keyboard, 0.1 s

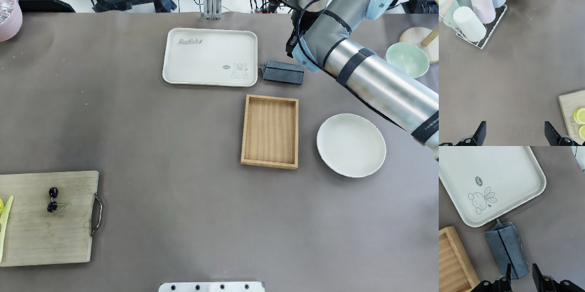R 230 692 569, 0 100 0, 51 0 86, 35. L -851 527 235, 0 100 10, 98 2 -20, 88. Camera 792, 1 94 35, 100 -1 0

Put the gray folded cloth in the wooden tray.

R> d3 s3 e5 x1
